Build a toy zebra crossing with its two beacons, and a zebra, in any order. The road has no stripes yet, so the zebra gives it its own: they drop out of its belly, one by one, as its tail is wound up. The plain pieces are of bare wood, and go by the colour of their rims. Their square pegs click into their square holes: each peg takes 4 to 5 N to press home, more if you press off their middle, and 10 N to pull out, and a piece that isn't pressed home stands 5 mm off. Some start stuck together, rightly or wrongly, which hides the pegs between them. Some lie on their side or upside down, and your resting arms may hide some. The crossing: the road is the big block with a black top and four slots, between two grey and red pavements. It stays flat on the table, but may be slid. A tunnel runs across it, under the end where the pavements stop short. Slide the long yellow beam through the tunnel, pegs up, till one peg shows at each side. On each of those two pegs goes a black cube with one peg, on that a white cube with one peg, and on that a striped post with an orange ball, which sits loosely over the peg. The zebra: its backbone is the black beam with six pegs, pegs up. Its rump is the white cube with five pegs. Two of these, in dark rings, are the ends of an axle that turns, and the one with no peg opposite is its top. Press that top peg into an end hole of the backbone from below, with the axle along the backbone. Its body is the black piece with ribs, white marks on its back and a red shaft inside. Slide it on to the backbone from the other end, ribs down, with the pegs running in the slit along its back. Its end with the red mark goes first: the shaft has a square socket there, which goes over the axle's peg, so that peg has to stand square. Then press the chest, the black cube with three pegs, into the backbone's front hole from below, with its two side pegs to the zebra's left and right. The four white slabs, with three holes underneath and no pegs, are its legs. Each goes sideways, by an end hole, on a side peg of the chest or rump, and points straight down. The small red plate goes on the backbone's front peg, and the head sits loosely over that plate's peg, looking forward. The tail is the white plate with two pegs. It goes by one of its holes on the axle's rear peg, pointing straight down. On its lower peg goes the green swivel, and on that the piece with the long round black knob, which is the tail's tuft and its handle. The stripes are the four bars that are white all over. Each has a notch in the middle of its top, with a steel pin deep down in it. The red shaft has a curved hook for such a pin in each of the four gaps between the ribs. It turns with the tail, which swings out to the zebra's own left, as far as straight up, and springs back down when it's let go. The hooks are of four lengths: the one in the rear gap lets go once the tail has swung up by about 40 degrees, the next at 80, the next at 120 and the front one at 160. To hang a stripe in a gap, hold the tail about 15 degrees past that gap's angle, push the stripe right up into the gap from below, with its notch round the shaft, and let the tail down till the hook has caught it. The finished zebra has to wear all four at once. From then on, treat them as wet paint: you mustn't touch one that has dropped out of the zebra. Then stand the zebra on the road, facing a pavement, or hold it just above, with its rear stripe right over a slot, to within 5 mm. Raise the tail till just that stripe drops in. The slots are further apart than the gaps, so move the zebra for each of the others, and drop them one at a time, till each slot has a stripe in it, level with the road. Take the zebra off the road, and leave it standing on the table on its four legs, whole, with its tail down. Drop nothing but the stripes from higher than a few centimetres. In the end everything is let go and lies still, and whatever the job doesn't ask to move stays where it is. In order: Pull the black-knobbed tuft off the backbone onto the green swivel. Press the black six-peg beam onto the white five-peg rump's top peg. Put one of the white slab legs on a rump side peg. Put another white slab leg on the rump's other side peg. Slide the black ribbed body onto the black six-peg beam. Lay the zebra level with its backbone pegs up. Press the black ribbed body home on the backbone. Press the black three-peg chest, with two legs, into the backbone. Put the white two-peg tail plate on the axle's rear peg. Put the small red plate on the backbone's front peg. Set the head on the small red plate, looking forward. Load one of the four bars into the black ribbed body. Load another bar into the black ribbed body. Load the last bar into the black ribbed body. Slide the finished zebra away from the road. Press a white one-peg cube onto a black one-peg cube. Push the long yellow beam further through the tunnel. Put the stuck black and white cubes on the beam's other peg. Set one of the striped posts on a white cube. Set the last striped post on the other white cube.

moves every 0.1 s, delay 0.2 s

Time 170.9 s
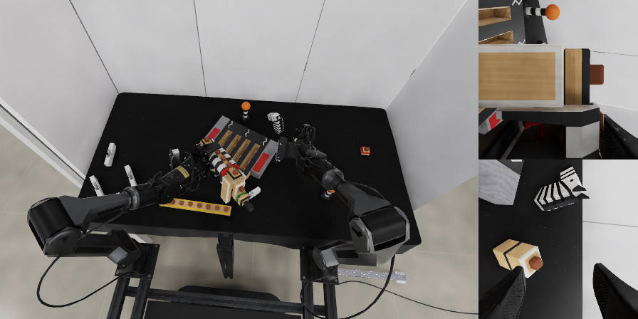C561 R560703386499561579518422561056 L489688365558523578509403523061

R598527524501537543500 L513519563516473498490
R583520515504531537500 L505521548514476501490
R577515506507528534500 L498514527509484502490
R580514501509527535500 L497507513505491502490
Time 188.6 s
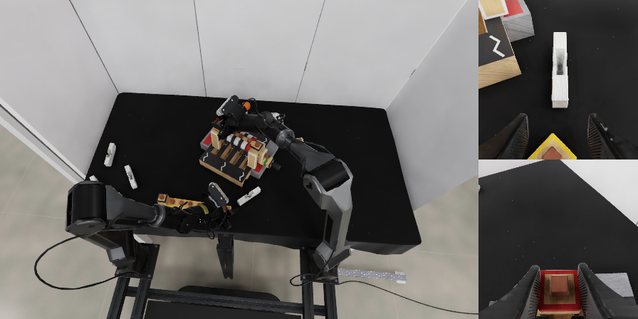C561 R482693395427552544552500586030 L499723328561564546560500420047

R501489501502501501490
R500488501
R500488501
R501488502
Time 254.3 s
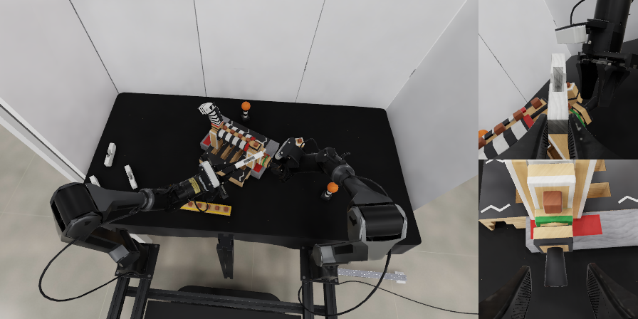C561 R536714362445577533554502584045 L503688347583509556546546424015

R495503500
R496502499
R496501499
R496500498500498499460
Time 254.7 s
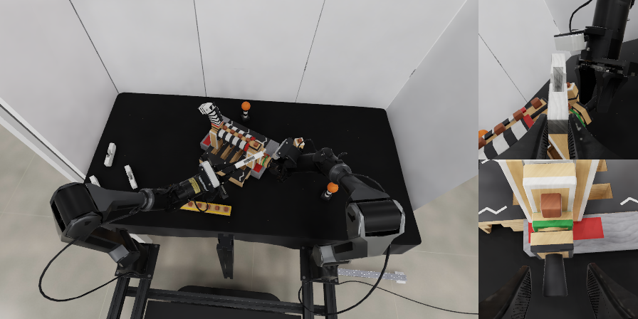C561 R535715363445577534554501584045 L503688347583509556546546424015

R497500498500498499460
R497499498500499500469
R498499499501499499484
R499500499501499499484
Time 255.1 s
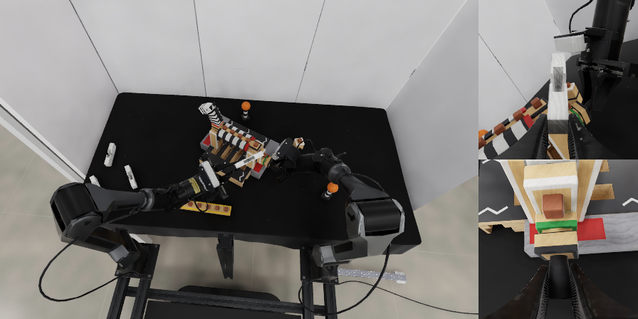C561 R535715363445577533554502584017 L503688347583509556546546424015

R499500499500499500484
hold
hold
hold
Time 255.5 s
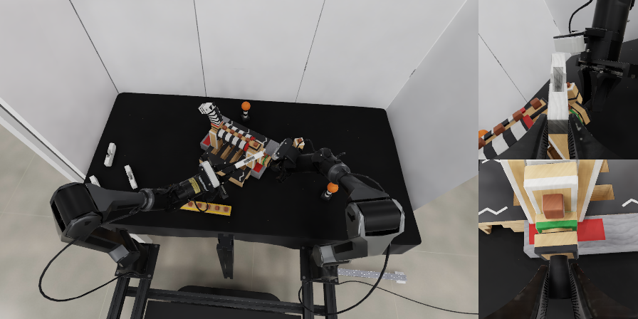C561 R535715363445577534554501584017 L503688347583509556546546424015

hold
R499499498 L484509502491495499490
R498499497 L468518505482490498490
R496498493 L453539513473481495490
R494497490 L446556521467475493490
R493495488 L440561526469468491490
R493493488 L437559529472465489490
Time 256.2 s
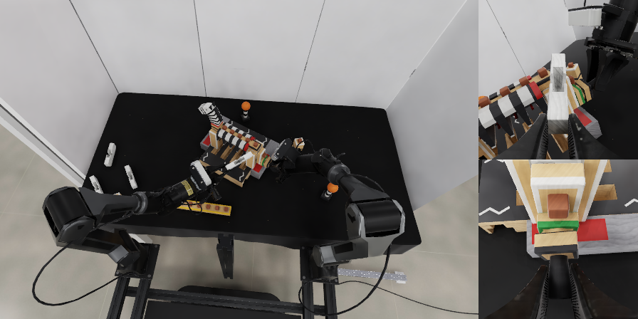C561 R534715362445577533553501585017 L491698350574521564559525424016

R493490489 L451539524482471491490
R494488490 L465522517490479493490
R495486492 L483508509497489496490
R496485493 L492503505499495499490
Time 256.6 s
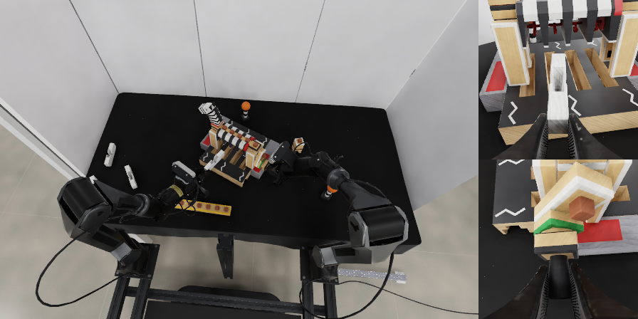C561 R531713358446577533553502585017 L474713357552534578583502444016

R497483495 L496501503
R497482497 L498502502
R498482499 L498502502
R499483500 L499501501
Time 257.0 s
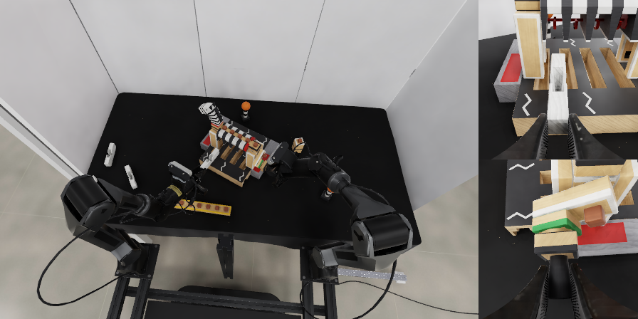C561 R530710356446577533553501585017 L473714358550533580585500447016

R500487501 L499501501
R500490502
R500492502
R500493502
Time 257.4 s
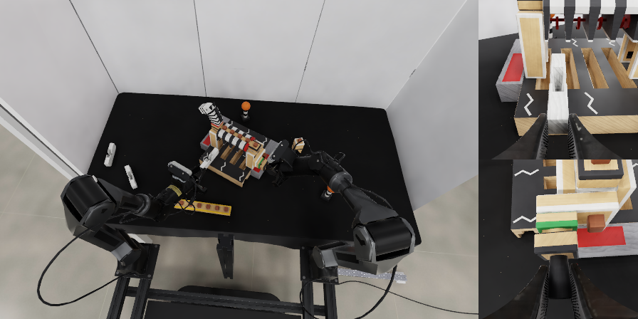C561 R530707356446578533553501585017 L472714358549533580585500448016

R500493502
R500493502
R500494502
R499496502
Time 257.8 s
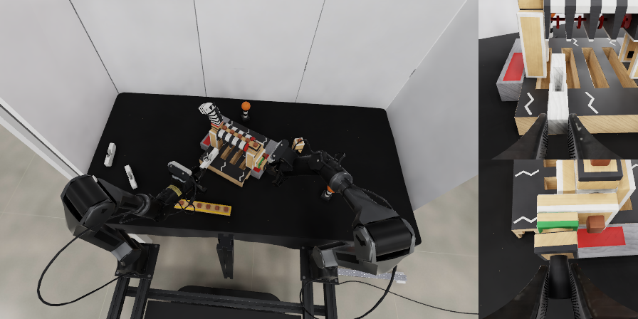C561 R530706356446577533553502585017 L472714358549534580585500448016

R500497501
R500498501
hold
hold
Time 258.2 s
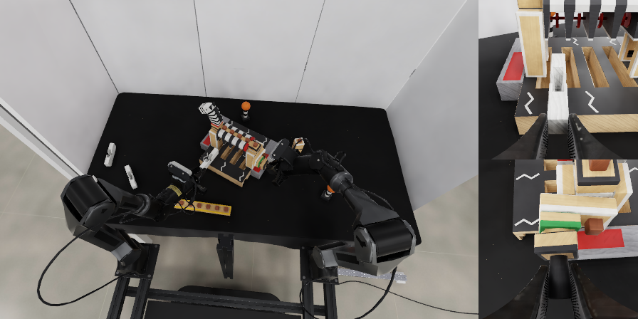C561 R530705356445577533553501585017 L472714358549534580585500448016

hold
L500500502
L501500503
L503500505
L504500507
L507500511
L509501514500502499490
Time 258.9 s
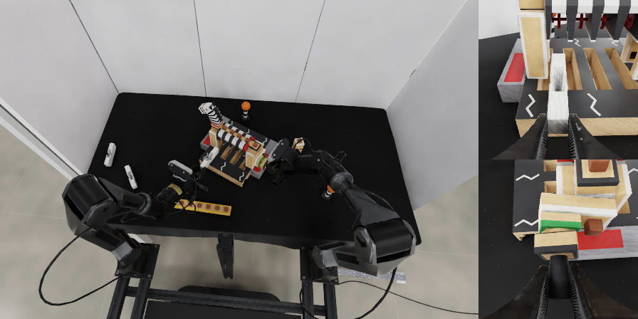C561 R530705356445577533553501585017 L472714360548534581586500449016

L514500520
L518500524
L521500528
L522501529
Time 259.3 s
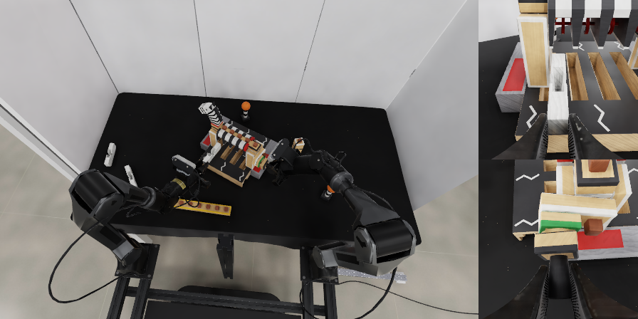C561 R530705356445577533553501585017 L476714366549534581586500448016

L520501528
L519500526
L515498519
L512497514
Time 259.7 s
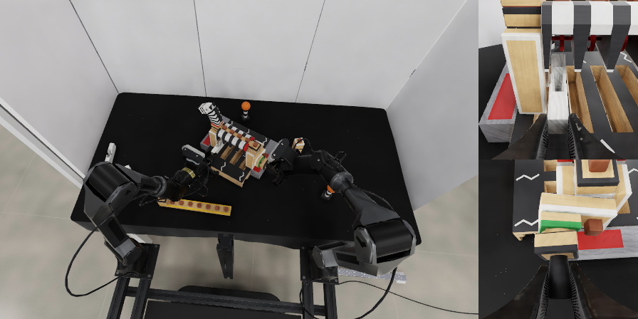C561 R530705356445577533553501585017 L482715376549534580585500448016

L507496507
L504496503
L503497500
L502497500
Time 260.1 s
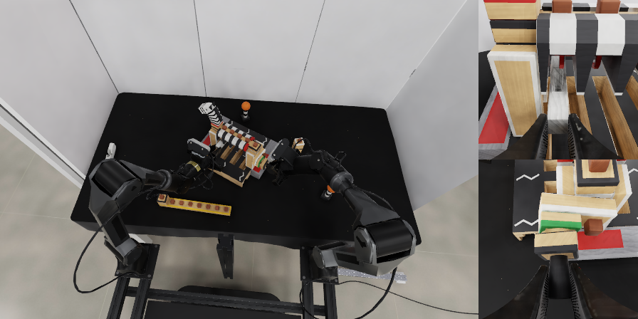C561 R530705356445577533553501585017 L485715380549534580585499448016

L502496500
L502496499
L502496499
L502496499
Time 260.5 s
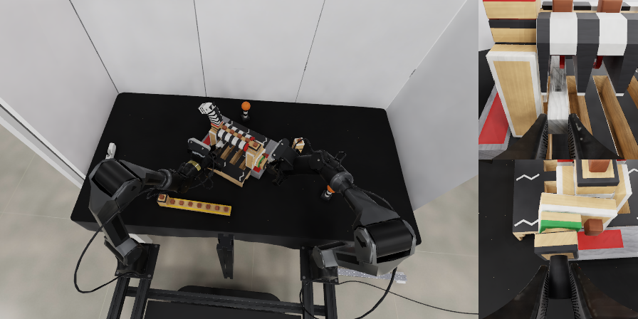C561 R530705356445577533553501585017 L485715380549535580585499448016

L502496499
L501497499
L500497500
L500497500
L500498500
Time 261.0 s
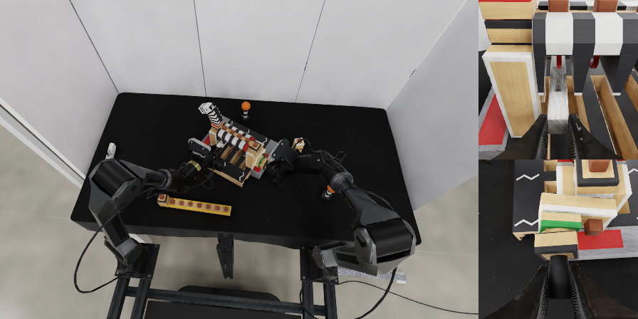C561 R530705356445577533553501585017 L485715380550535579585500447016

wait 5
L500499500
L500498501
L500497501
L500497500
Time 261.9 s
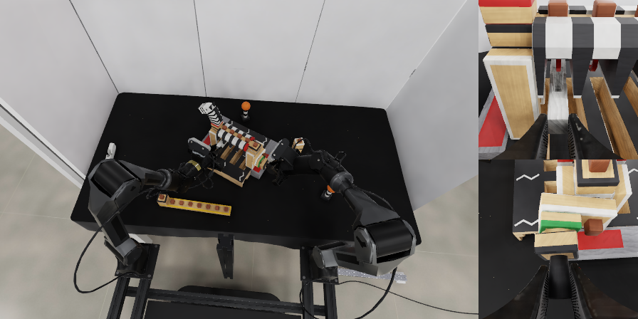C561 R530705356445577533553501585017 L485714380550534580585499447016

L500495500
L500493500
L500490501
L500488501
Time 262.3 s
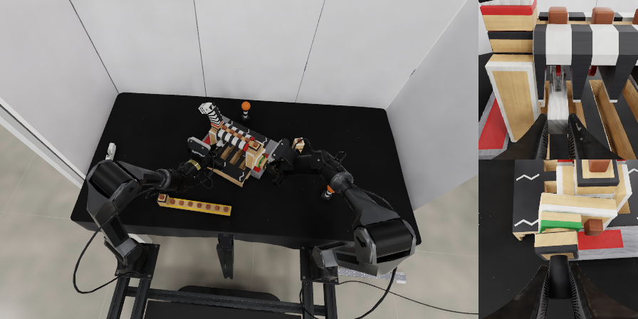C561 R530705356445577533553501585017 L485712380550534580585499447016

R500499501 L500488501
R500498501 L499488500
R501495502 L499492500
R502493502 L499495500
